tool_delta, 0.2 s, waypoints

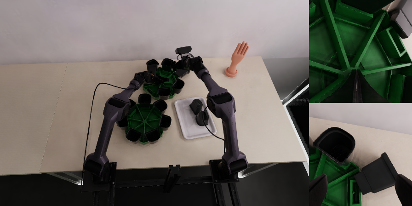R 153 868 778, -20 76 62, 96 4 27, 87. L 39 971 726, 51 76 41, 86 -43 -27, 0. Camera 1010, -1 86 50, 100 1 0

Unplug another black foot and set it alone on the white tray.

R494506509497498515503 L516519467498502505500
